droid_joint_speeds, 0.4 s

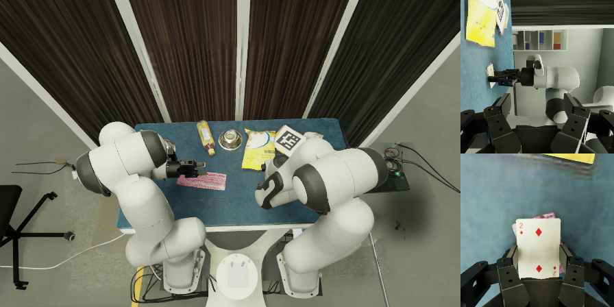R joints 23 6 -3 -169 1 176 -35, 306 -141 17, 2 0 -100, 17 -99 0, 52. L joints 19 16 11 -149 -65 81 32, 333 173 188, 5 -100 0, 0 0 100, 68. Camera -133 39 1189, 48 2 -88, 3 -100 0

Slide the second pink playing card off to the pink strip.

[0.34, 0.00, 0.06, 0.08, -0.09, -0.09, 0.49, 0.46, 0.00, 0.00, 0.00, 0.00, 0.00, 0.00, 0.00, 0.20]
